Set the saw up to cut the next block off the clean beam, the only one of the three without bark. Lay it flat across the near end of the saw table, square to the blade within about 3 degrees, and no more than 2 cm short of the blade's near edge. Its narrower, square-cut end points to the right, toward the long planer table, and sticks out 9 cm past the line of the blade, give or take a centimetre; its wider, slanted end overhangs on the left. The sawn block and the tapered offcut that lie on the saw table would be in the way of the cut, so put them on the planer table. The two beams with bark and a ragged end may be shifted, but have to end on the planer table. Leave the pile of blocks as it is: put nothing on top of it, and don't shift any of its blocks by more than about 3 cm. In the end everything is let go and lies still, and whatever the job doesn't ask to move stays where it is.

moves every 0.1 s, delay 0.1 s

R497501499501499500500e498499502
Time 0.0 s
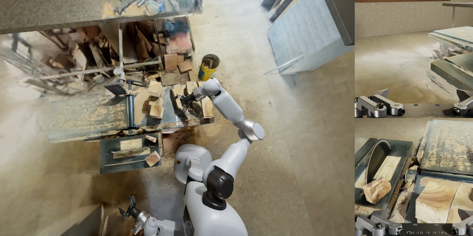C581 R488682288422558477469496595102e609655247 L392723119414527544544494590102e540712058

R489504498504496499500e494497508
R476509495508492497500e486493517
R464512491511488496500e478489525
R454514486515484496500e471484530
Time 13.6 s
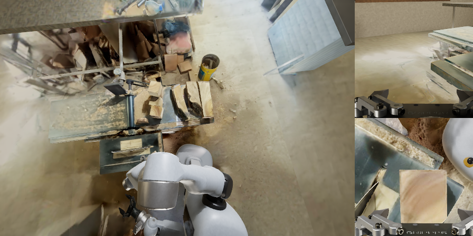C581 R444723196498600499562500421101e490572221 L392723119414527544544494590102e540712058

hold
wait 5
R503509503
R505517506500498500500
R506523506
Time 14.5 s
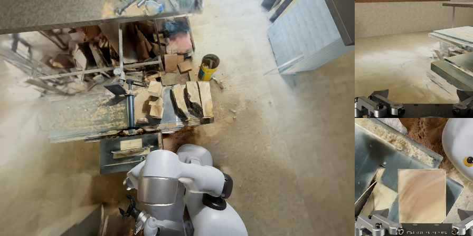C581 R445727196498600499563500423101e488575222 L392723119414527544544494590102e540712058

R505525505
R503525503e487521509
R501525502e487522510
R500522499
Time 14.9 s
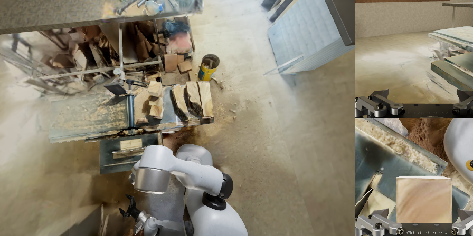C581 R446735197499600499563500423101e484580224 L392723119414527544544494590102e540712058

R499520499
R498511500500500500460
R499504501500500500460e498506504
R499501502500500500460e501503505
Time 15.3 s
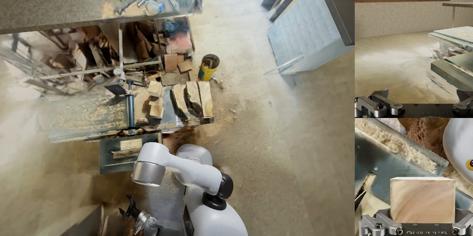C581 R446741197499600498563499423088e481586226 L392723119414527544544494590102e540712058

R500501501500500500460
R499501501500500500460
R499501501500500500460
R500489501
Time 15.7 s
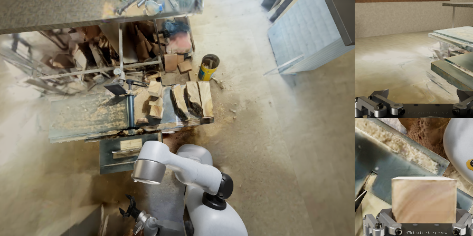C581 R446741197499600498563499423084e481586227 L392723119414527544544494590102e540712058

R500478501
R497473500
R496475499
R498485499
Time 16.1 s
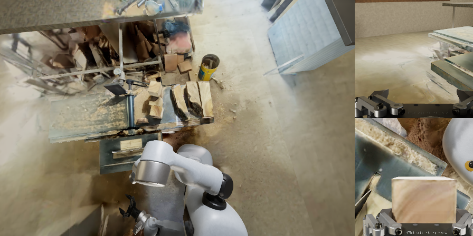C581 R447734198499600499563499423084e485582227 L392723119414527544544494590102e540712058

R498494499
R499498499
R498498499
R498498499
R498499499
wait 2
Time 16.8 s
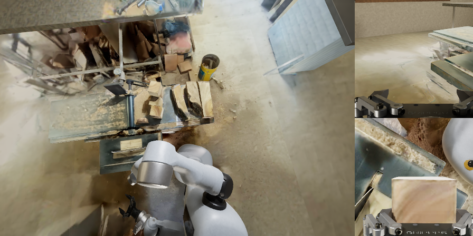C581 R446732197499600498563499423084e487579227 L392723119414527544544494590102e540712058

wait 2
R508500513500504500490
R517499525500507500490
R518500528501507500490
R518500526500507500490
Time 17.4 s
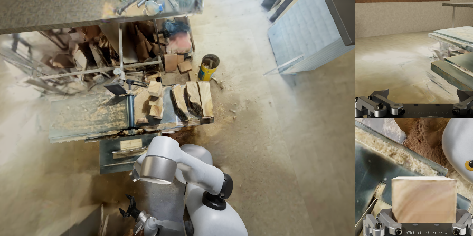C581 R451732204499600499558500418084e491578231 L392723119414527544544494590102e540712058

R520500529500508500490e516490508
R520500531501508500490e515488504
R520499530501508499490
R521500531500508499490
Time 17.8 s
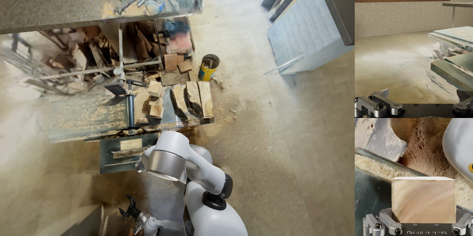C581 R457731214498600499550500413084e496575234 L392723119414527544544494590102e540712058

R520500529500508500490
R521500528500508500490e516492505
R521500530500508500490e516491503
R520500531501508499490
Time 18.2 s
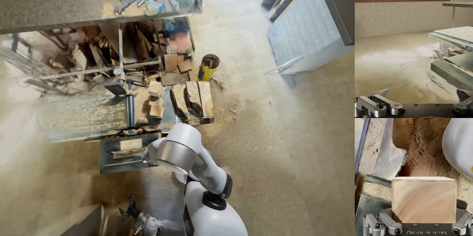C581 R466731225498600499540499408084e504573239 L392723119414527544544494590102e540712058

R520500530500508500490
R520499530500509500490
R520500528500509499490
R518500529500509500490
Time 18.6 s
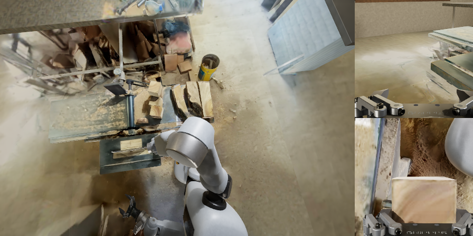C581 R474731237498600499529500404084e512571243 L392723119414527544544494590102e540712058

R518500532500510500490
R517500531500509500490e514497504
R514500532500508500490e511497502
R514499535501507500490
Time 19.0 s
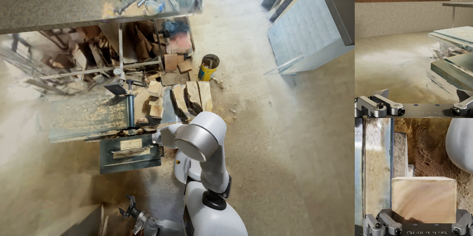C581 R481731248498600499517499401084e518571247 L392723119414527544544494590102e540712058

R512499534501507500490
R511500533500505500490
R510500536500503500490
R509500535501503500490
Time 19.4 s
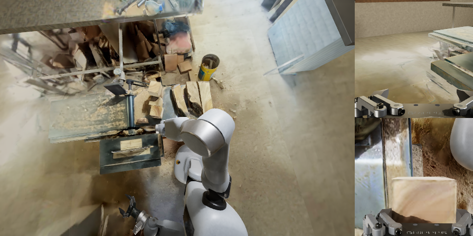C581 R486731263498600499510499400084e523571249 L392723119414527544544494590102e540712058

R506500536501504500490
R504500537500504500490
R503500537501503500490
R502501537501503500490
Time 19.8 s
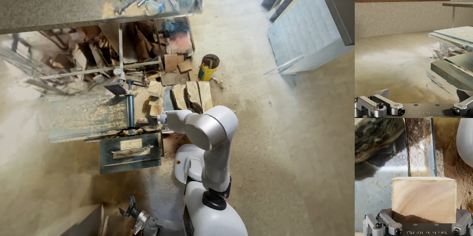C581 R488730277498600499505499400084e526573252 L392723119414527544544494590102e540712058

R503502537500503500490
R503502537501504499490e493508505
R503501522e492504500
R502507515
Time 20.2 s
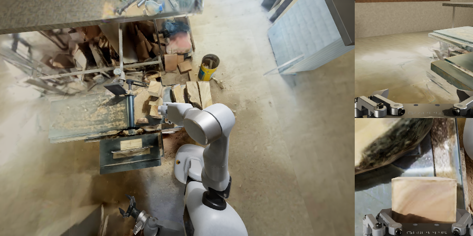C581 R488731287498600499502499400084e525576254 L392723119414527544544494590102e540712058

R502512513
R503513514
R501507508
R501508503
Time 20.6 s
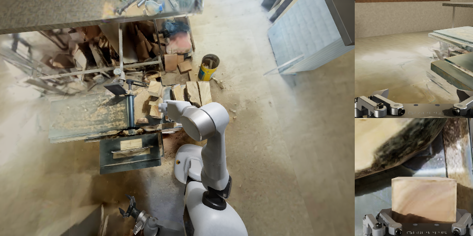C581 R489734293498600500501500400084e523579256 L392723119414527544544494590102e540712058

R500510501
R502510501
R501508501
R501507501
